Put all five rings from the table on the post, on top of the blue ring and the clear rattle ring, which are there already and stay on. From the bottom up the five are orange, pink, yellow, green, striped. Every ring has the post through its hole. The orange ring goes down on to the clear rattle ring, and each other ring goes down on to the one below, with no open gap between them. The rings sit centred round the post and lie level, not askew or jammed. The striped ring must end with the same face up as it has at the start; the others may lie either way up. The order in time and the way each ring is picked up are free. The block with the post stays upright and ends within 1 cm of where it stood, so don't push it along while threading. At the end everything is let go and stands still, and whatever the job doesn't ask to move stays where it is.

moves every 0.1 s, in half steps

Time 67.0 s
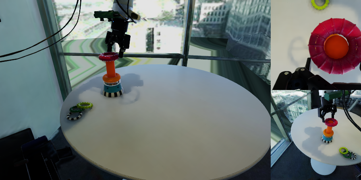C528 R471554442477595479433500574087e424461358

R507530507
R507530507
R507532507
R508532510
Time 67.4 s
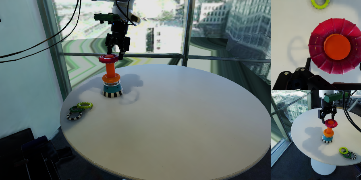C528 R471557442477595479433500574087e424461358

R508528510
R508528510
R508530510
R508532510
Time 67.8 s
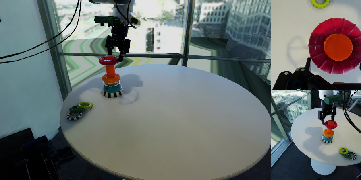C528 R471559441477595479433500575087e424462358

R509534508
R509534508
R509534508
R508528510
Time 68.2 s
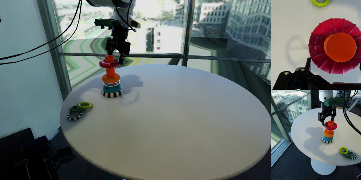C528 R471562441477595479433500575087e425462359

R508528510
R508530510
R508532510
R508534510
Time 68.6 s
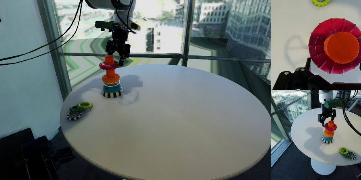C528 R471564441477595479434500575087e425463359

R508534510
R509534508
R508528510
R508528510
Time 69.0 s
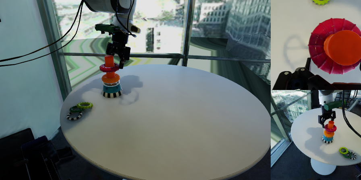C528 R471567441477595479434501575087e425464360

R508530510
R508532510
R508534510
R508534510
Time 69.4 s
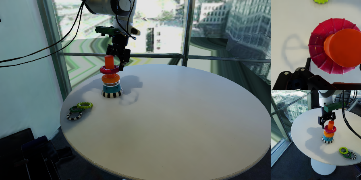C528 R471569441477595479434501575087e425464360

R508534510
R510528510
R508528510
R508526510
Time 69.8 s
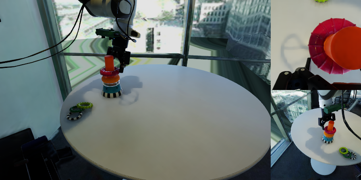C528 R471572441476595478434501575087e426465360

R508526510
R508526510
R508522510
R508518510
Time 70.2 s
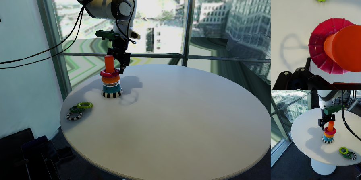C528 R471573440476595479434501575087e426465361

R508516510
R508514510
R508514510
R507510507
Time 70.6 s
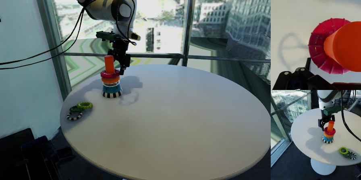C528 R471575441477595479434500575087e426466361

R507504507
R507500507
R505498505
R503500505
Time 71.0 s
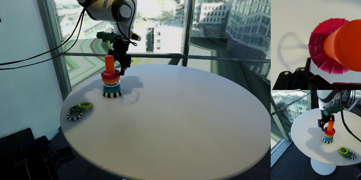C528 R471575442477595479433500574087e426467361

hold
hold
hold
hold
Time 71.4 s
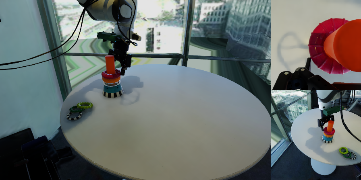C528 R472575442477595479433500574087e427467362

hold
hold
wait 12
R500498500498500500514
hold
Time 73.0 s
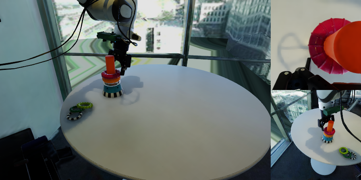C528 R471575442477595479433500574087e427467362

hold
hold
hold
hold
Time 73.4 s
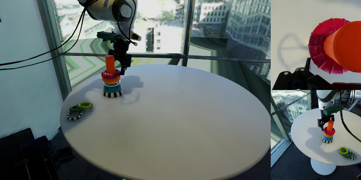C528 R471575442477595479433500574087e427467362

hold
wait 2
R511480506
R520462514
R534418526
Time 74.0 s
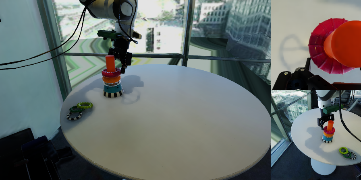C528 R472572443476595478433500574087e427468362

R544384538
R541356534501502496500
R532346526
R501372494501502494500
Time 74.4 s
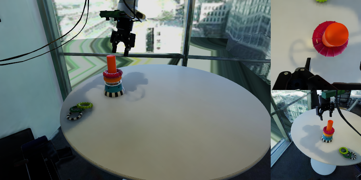C528 R477551446477595478433501574087e427468362

R472398465499502494500
R436452426497502493500
R434480425
R413510397
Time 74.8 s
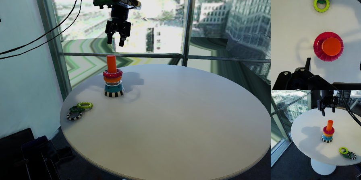C528 R471542442479595477433503575087e422460357

R403550383499502494500
R389584367501504492500
R384612362502504490500
R385630360502504490500
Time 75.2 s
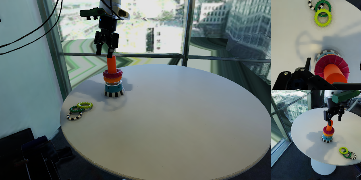C528 R459554429480595475435506575087e415449348

R393642367502502490500
R402648377502502490500
R417646394504502490500
R428642410504502490500
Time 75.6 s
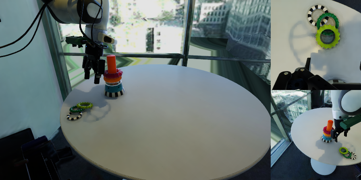C528 R446577414482595474435509576087e411445345

R447622430505502493500
R460606448505502495500
R474580465505502495500
R482560476505500495500
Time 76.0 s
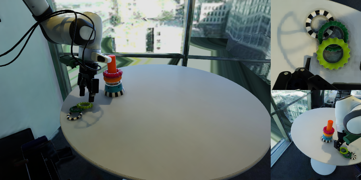C528 R441592407484595474436510576087e412446347

R486538485
R490524490
R490514490
R492510490
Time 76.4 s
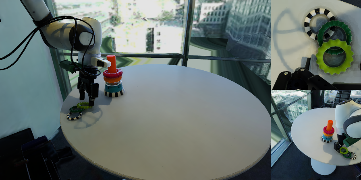C528 R441596406484595474436510576087e412448349

R492510490
R490510490
R490510490
R490508490
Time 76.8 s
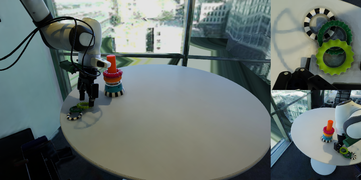C528 R440596406484595474436510576087e412448349

R492508490
R492506490
R492504490
R494500491
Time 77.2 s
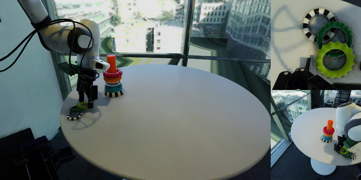C528 R440598405485596475436510576087e412448349

R497494493
R501490496
R502488498
R502492498
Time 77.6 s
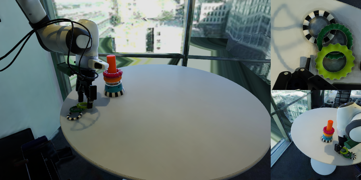C528 R439597405486596476436509576087e412447348

R502496498
hold
hold
hold
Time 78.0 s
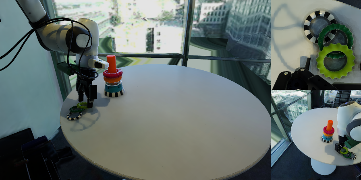C528 R439597405486596477436509577087e412447347

hold
hold
R500502500498500502460
R500502500498500502460
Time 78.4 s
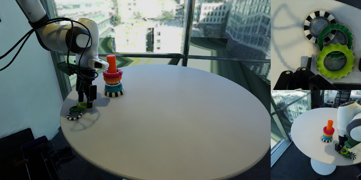C528 R439597405486596477436509576079e412447347

R500502500498500502460
R500502500498500502460
R500502500498500502460
R500502500498500502460
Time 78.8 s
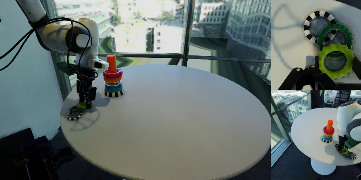C528 R439597405486596476436509576062e412447347

R500502500498500502460
R500502500498500502460
hold
R501504504
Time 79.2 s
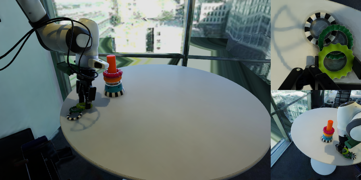C528 R439597404485596475436510576062e412447348

R501504504
R501504504
R501484504
R501464504
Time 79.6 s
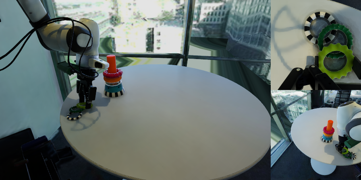C528 R439596405485596475436510576062e412447347

R503424507504496499490
R505384507507492497490
R510344512511484494490
R514318515516476493490
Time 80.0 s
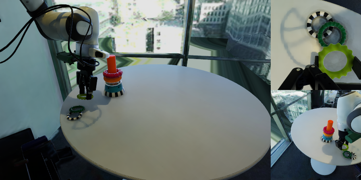C528 R441584408487596477434509574062e409443342

R522312522520470491490
R530316528522466490490
R541330542524464490490
R551346554524462492490
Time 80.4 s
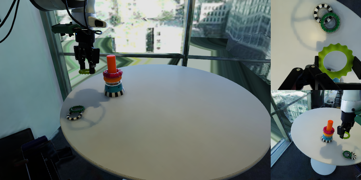C528 R447558415495599486423505564062e402436330

R566372573521464494490
R578394589519464495490
R582438598517468497490
R583474604513472498490
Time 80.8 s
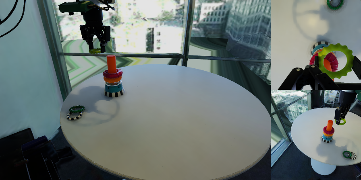C528 R458542426500600497414502551062e402436330

R568520589508480499490
R554548574504486501490
R533552553504492503490
R521544540504494501490
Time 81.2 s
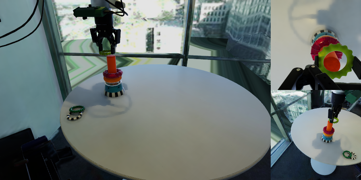C528 R465548435499600497412501547062e409441338

R513522529506494499490
R508504522507496497490
R505492517507496497490
R503490515507496497490
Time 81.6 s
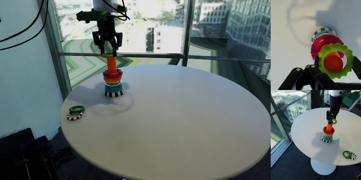C528 R466550436499600497411501546062e410443341

R502492513507496497490
R502494513507496497490
R501494508506496499490
R497496506
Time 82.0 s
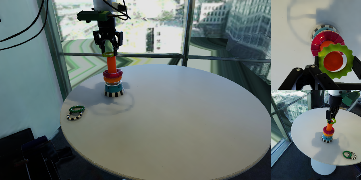C528 R467550438500600499411501545062e410443341

R496498501
R494498499
R494498497
R492498497
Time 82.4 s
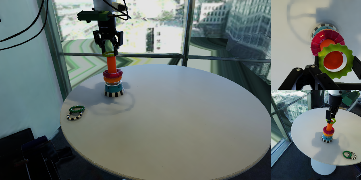C528 R467549438500600499410500544062e410443341

R494500497
R494498497
R495498495
R497498495
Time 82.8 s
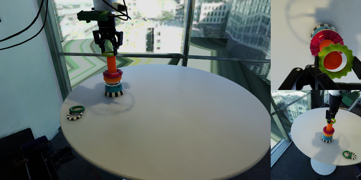C528 R467549438499600500411500545062e410443341

R497500495
hold
hold
hold
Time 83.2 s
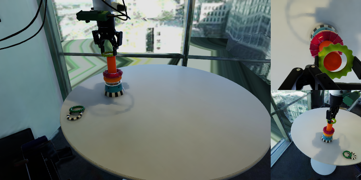C528 R467549438499600500411500545062e410442340

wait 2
R509500508
R516502513
R514502513
R512502512
R510502514
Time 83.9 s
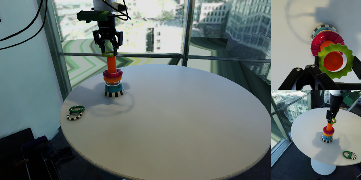C528 R467549437500600500411500545062e410442340

R510502514
R510502514
R510502514
R510504514
R506506511
R505506507
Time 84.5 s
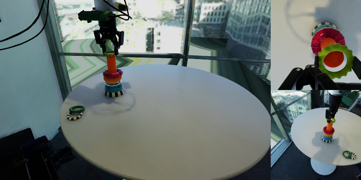C528 R468549439500600501411500545062e411443341

R502504502
hold
R499496496
R497496493
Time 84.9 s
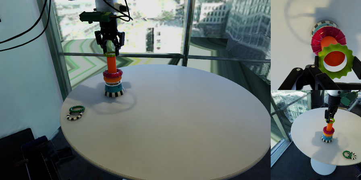C528 R469550440500600500411500545062e411444342

R497496493
R497496493
R497496493
R499496496
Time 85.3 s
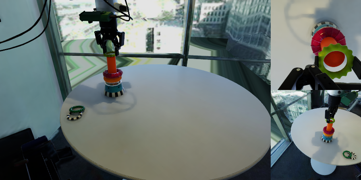C528 R469550440499600500411500545062e411444342

R499496496
R499496496
R499496496
R499496496
R499498496
hold
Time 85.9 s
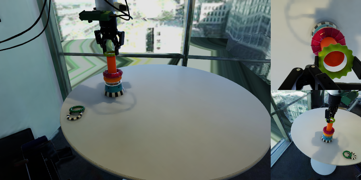C528 R469549439499600500411500545062e411443342

hold
R498502498
R498502498
R498504498
R498506498
R498512498
R498516500
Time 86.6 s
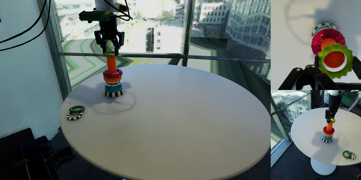C528 R468550439499600499411500545062e411443342

R500520502
R501522504
R503524507
R504524511
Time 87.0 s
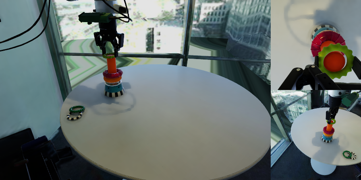C528 R468551438499600499411499545062e411443342

R504530511
R505536509
R503540509
R504540511
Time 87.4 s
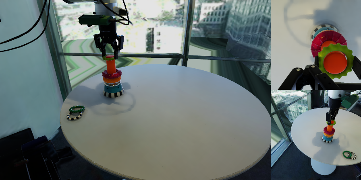C528 R467554437498600498411499545062e411444342

R504536513
R506534513
R504532513
R504532513
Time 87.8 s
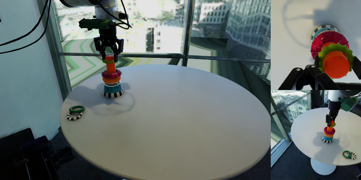C528 R467557437498600498411499545062e412444343

R504532513
R504532513
R504534513
R503534515
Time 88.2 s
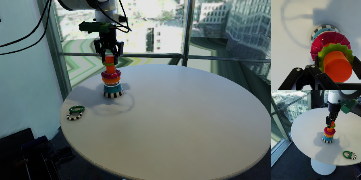C528 R467560436498600498411499545062e412445343

R503534515
R503534515
R503534515
R503532515
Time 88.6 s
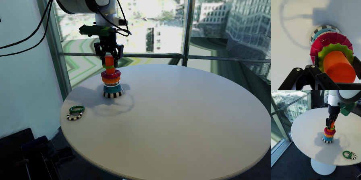C528 R467563436498600498411499545062e413445344

R503530515
R503530515
R505526515
R505524515
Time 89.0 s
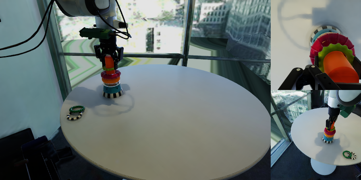C528 R466565436498600498411499545062e413446345

R505520515
R505518515
R505516515
R505514515
R505514515
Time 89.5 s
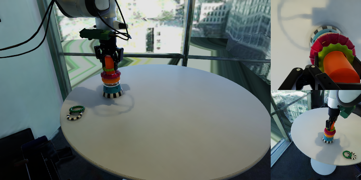C528 R466566436498600498411499545062e413446345

R505514515
R506512513
R504510511
R503504507
